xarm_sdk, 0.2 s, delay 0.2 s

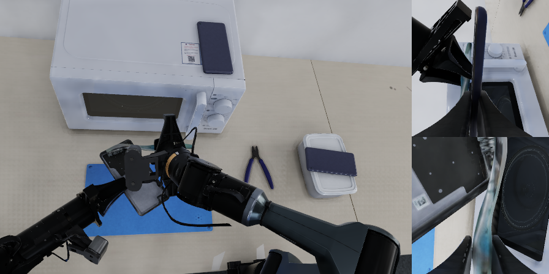R 273 -69 218, 59 19 -78, 79 6 61, 16. L 190 8 216, 59 -80 -13, -6 11 -99, 6. Camera -5 -10 867, 41 -22 -88, -8 -98 21
right.set_servo_cartesian([273.4, -69.5, 217.6, 142.2, -6.8, 99.4])
right.set_gripper_position(136)
left.set_servo_cartesian([190.5, 8.4, 215.7, -97.2, 0.8, -143.5])
left.set_gripper_position(49)

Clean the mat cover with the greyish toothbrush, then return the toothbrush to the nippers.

right.set_servo_cartesian([258.4, -101.9, 213.9, 142.4, -6.1, 98.1])
right.set_gripper_position(0)
left.set_servo_cartesian([190.3, 8.8, 215.7, -97.2, 0.9, -143.5])
left.set_gripper_position(0)
